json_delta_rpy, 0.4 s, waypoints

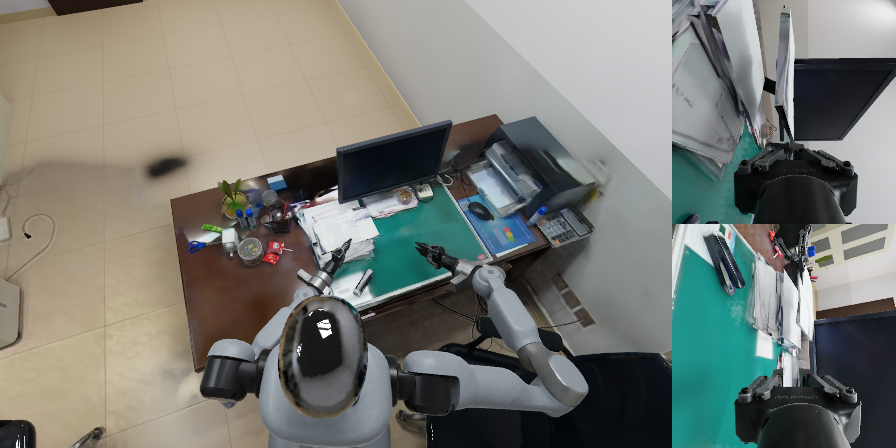R 527 -304 171, 63 66 -40, 40 17 90, 22. L 548 -47 151, 87 -49 -3, 6 4 100, 6. Camera -110 -22 1357, 52 2 -86, 5 -100 0

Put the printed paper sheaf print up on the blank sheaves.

{"right": {"position": {"x": 0.1, "y": -0.1, "z": 0.0}, "grip": 0.22}, "left": {"position": {"x": 45.0, "y": 17.1, "z": -36.5}, "rotation": {"roll": -0.2, "pitch": 1.8, "yaw": -0.2}, "grip": 0.00}}
